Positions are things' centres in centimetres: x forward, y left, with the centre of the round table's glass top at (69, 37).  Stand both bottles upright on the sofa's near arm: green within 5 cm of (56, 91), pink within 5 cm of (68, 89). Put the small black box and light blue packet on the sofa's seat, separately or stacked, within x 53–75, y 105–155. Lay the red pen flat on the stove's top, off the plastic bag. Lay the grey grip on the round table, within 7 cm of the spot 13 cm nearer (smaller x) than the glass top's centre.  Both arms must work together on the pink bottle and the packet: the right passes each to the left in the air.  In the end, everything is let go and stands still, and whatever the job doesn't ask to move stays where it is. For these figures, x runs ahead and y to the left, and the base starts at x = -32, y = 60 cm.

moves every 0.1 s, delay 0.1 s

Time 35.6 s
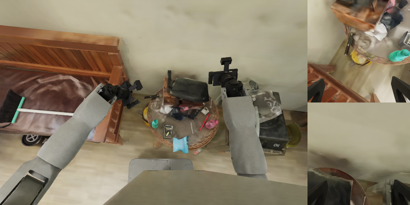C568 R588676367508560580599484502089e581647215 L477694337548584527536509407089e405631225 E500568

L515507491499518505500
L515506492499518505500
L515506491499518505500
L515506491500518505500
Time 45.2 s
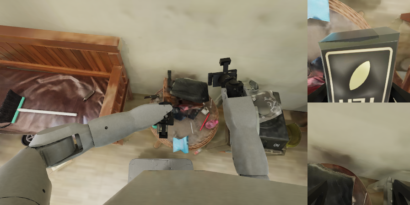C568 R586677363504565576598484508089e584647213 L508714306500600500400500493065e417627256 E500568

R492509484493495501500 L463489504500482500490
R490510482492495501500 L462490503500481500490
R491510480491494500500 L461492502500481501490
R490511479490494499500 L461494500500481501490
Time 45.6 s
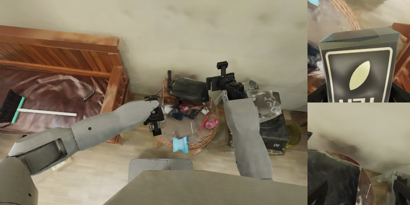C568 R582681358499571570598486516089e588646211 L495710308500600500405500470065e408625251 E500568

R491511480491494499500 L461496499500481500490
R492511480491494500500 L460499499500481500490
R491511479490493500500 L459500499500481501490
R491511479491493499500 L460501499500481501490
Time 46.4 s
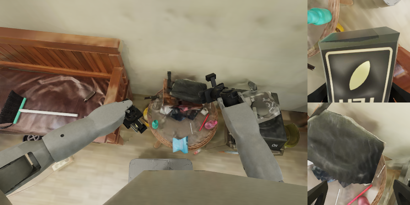C569 R573693339490584553594490533089e598643203 L468715303499600500428499430065e393620235 E500568

R491507478491494498500 L462494502500480500490
R492504479491493498500 L458494499500481501490
R495505479491493496500e585456533 L456498498500481501490
R500507479490492495500e583455540 L459500498500481501490
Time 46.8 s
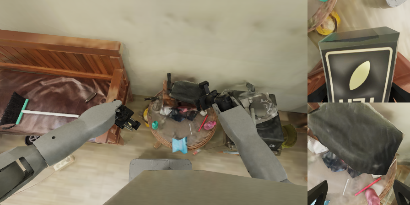C568 R567707338485589544591495542089e609644212 L455723312500600500450500414065e390624237 E500568

R500510474489490494500e575455541 L460500497500481501490
R499513469488489493500e565456540 L460499498500481500490
R499515466488488493500e554459537 L458499498500481500490
R500512470490489493500e543463535 L457500499500481501490
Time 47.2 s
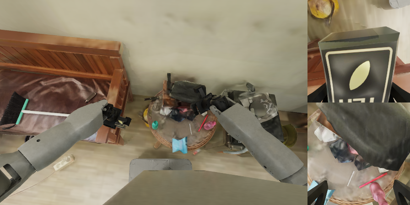C568 R562712329484593532585497552089e626634222 L441723312501600500475500403065e386620231 E500568

R502508477493490494500e531470531 L458500499499481501490
R499504485495491495500 L460500498499481501490
R495503488496491496500 L460499499500481501490
R491505485496491497500 L459499498500481501490
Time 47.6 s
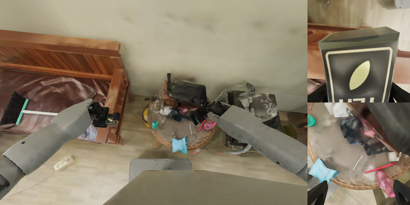C568 R561717319487597521577497563089e636626232 L426723312501600500502500400065e382618227 E500568

R490507481496491497500 L459499498500481501490
R492506483497491496500 L459500498500481501490e498496486
R492507482496490496500e504487521 L460500498500481501490e499498487
R490507482496490497500e502489521 L461501496499481501490
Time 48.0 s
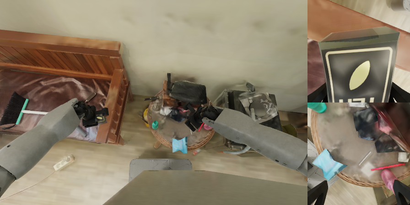C568 R555722308488598513567499574089e637623238 L409722314500600501529501404065e380616222 E500568

R490504488498491497500 L464503496499482501490
R491505488499491497500 L465505497500482501490
R490509484498490498500 L465509499500481501490
R488512481498490498500 L467513499500481500490
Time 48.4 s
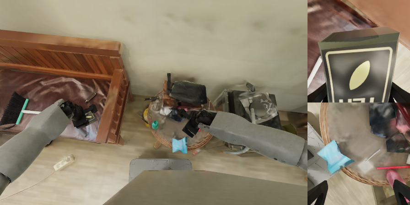C568 R551725302490599509557499582089e637621244 L394724313499600500553501415065e381617219 E500568

R489514481498489498500e494494520 L471518498499481500490
R489514483499489498500e494493523 L473521498499481500490
R490514490500489499500 L472522499500481500490
R490513499502490500500 L472522500500480500490
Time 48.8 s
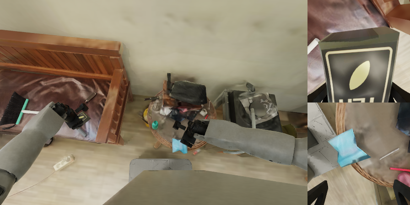C568 R548734291493600503543500590089e635621249 L382733311499600499573500432065e386622220 E500568

R491516496501490500500 L471521501500480500490
R492520488499489500500 L472520503501481500490
R493522487499489500500 L473519504501481500490
R493522490500489501500 L472520503500480500490
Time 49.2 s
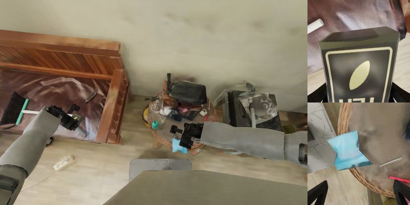C568 R546743286494600501528501596089e630623254 L368743311499600499590500457065e394629225 E500568

R493521492501490501500 L472520504500481500490
R494519494501490500500e487510494 L473519505500482500490
R495511496500494500500e492510488 L484510506501488500490
R495510492499496501500 L484510507501492500490
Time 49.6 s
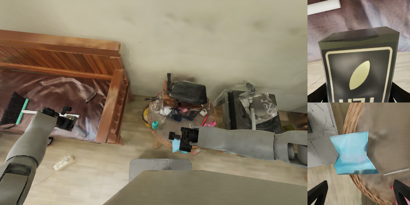C568 R545749287494600503517498598089e627625255 L359750311498600498597501476065e400632234 E500568

R496514485498494501500 L479514507501492499490
R497512491500494501500 L476513504500492500490
R495507496501496501500e494507488 L483508508501495501490e516491549
R496502499e497507484 L489505509
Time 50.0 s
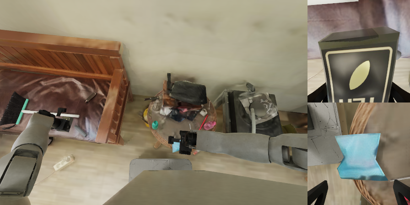C568 R545754283494600501510500600089e624628253 L350756310499600498599501484065e405631247 E500568

R497501497 L496504507
R499505488498498500500 L488506505502498501490e509491544
R499504492 L487505506500498500490e502500531
R499506496499498500500e510521493 L485510506500497500490
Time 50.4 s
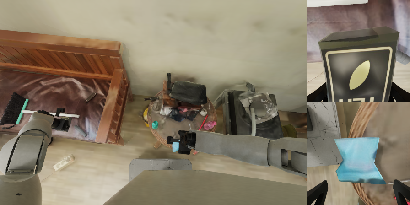C568 R542754280492600500508500600089e625630250 L348758311499600499599501486065e408629260 E500568

R503508500e510522491 L487510508500499499490
R505512501501499499500 L481517499501500502490
R504512493 L484515499500499500490
R503512493499498499500 L479518498501499502490
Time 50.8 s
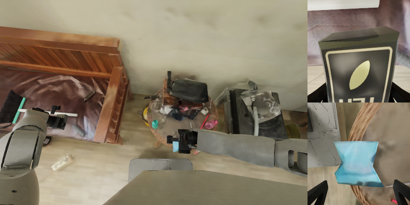C569 R544745276492600501506500600089e630626244 L344751307500600500599500488065e408624257 E500568

R502509498 L483516501499500500490
R503510501500498499500e511525496 L481518500499500501490
R504509501e509522494 L487513503499500500490
R504509501 L485518502501500502490
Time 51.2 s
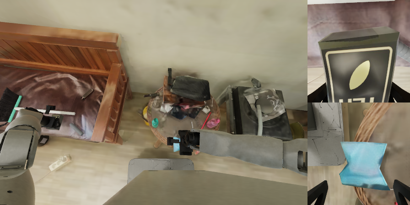C569 R547738276492600501502499600089e637626243 L341750305500600500599500488065e408624256 E500568

R503508496 L489515502500500500490
R502507498 L487520501
R503506500 L486520501500500501490
R504506502 L488515502500500500490
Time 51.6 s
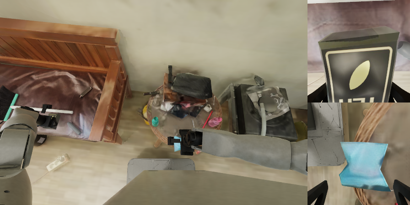C568 R545726275492600500501500600089e638617244 L337741304500600500599500489065e405617256 E500568

R503505500 L492516501
L494514501501500502490
R499497500 L496510501
R499496500 L499505500
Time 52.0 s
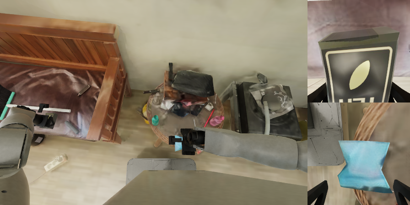C568 R542728272493600500502500600089e636621241 L331745304499600500599501488065e400621255 E500568

R500496500e502502496 L500502500
R501498499
hold
R500500497
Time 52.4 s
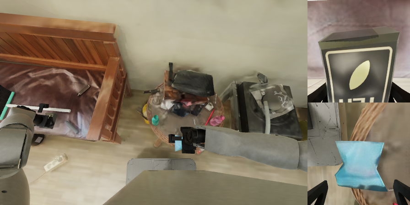C568 R542726274493600501503500600089e636621240 L330745304499600500599501488065e400621255 E500568

hold
hold
hold
hold
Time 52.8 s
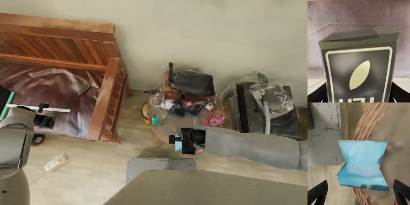C568 R542726273493600500503500600089e636621240 L330745304498600500599502488065e400621255 E500568

hold
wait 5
L504504497
L508508495
L508507495
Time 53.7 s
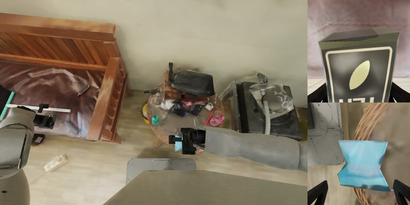C568 R542726273493600500503500600089e636621240 L331746303498600500599502488065e400622255 E500568

L510507496
L507505496499500499490
L506504498
L505503499
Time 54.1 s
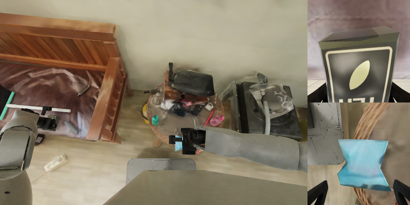C568 R543727273493600500503500600089e636621240 L333749301498600499599502487065e401623254 E500568

L505504498
L505505498
L505507498
L504505498
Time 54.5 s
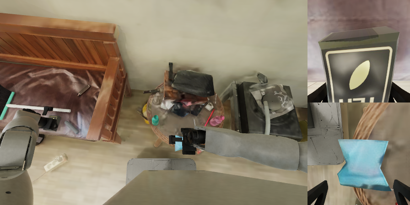C568 R542726272493600500503500600089e636621240 L335750301498600499599501487065e402624254 E500568

L502503499
R501502499
hold
hold
hold
hold
R501502500
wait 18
R500511501 L500501500500500500522
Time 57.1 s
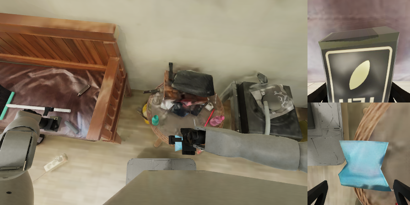C568 R542726272493600500503500600089e636621240 L335750301499600499599501487065e402624254 E500568

R499520501 L500501500500500500522
R498530500 L500502500500500500518
R491534498 L500502499
R490534497 L500490500
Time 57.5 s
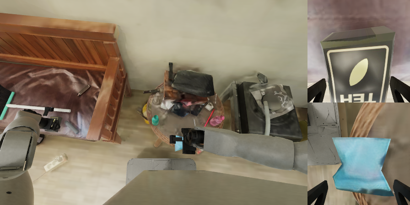C568 R544735274495600500504500600089e633624240 L335750300499600499599501487086e403623256 E500568

R491532498 L498488501
R492520498e485506494 L502478504e511462551
R493516498e487504494 L505466510503497500500e512449560
R493514496 L507459510504495499500e511442561
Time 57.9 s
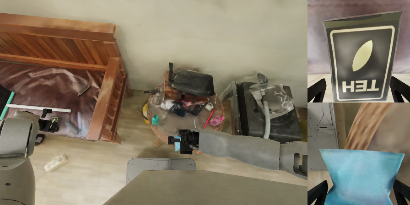C568 R544745274495600500504500600089e627628239 L335747299499600499599501489086e405615266 E500568

R493511497 L510461506505490500470e508442549
R492508498 L513463503506487499469e505446533
R493500499 L513472503505490499482e504459518
R492496497 L516482504506489500500
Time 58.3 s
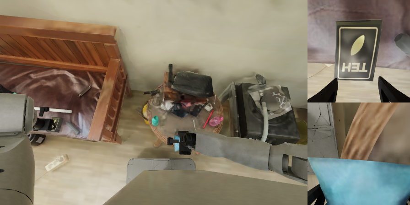C568 R542749277495600500504500600089e620626241 L336736303500600505600500502053e406601281 E500568

R493498498 L517493502506487500500
R494498498 L517494495505491500500
R493495498501500502463 L518493491504491502500
R494496498501499502463 L519495494505486501500
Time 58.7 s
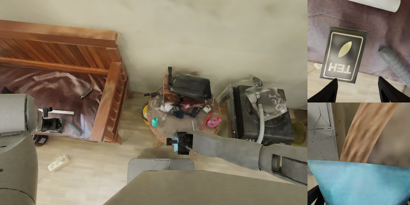C568 R544754283495600502504498600077e618626245 L344739307497599513599501516054e409598285 E500568

R494495493499499502476 L516493496505490501500
R494495493499499502482 L519493494504491502500
R496498496500499501485 L520495495505487502500
R498499499500500500485 L517494496505490501500
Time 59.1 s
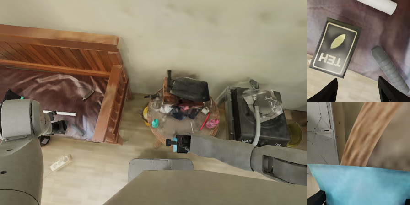C568 R542765278494600500503500600068e610631242 L350751304491597521593500537054e411605280 E500568

R496497502500500501485 L520494494504491502500
R498500502 L521494495506487503500
R501493502 L526494495507483503500
R500483500 L529494493506484504500
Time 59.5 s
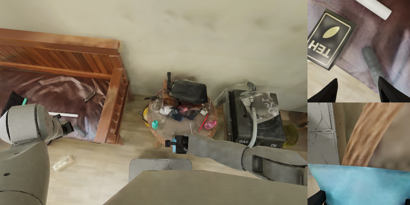C569 R540773275494600500504500600068e604635237 L355759300483595527586501551054e412610275 E500568

R499474498500500503490 L529494494506484504500
R504470499500500505490 L529493495506484504500
R508467498500500509490 L526494495505486504500
R516466499500501511490e529468487 L523495495504487504500
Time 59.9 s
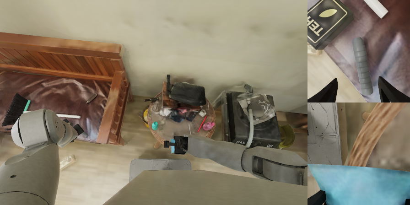C569 R541767275483599500501500600068e614632237 L369766295469591529569501573054e422615271 E500568

R522467499501501513490e537471484 L519496495503490504500
R522472495500500513490 L514495497503493503500
R518484493499500510490 L508497498502495502500
R515489495499501508490 L504497500
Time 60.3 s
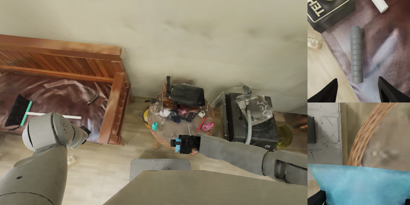C568 R547763281469595501502499600068e623631240 L375772304464589529563500578054e424620279 E500568

R508488499500500508490 L500497501
R506489500501500508490 L499497500
R509493500500501506490 L499498500
R510498499500501504490 L498497501
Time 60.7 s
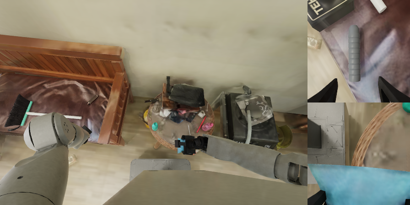C568 R546757281459591502502499600068e630627238 L375773304463588529562500578054e425620279 E500568

R509500499500500503490 L499498500
R506499500500500503490 L499498500
R505498501500500504490 L499498500
R505498501500501504490 L499498500
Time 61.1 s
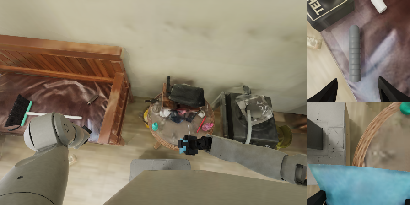C568 R547754280454589502502499600068e633625237 L375773304463588529562500578054e425620279 E500568

R508499501500501503490 L500498500
R507502500 L500498500
R505504501
R504506501 L500498500
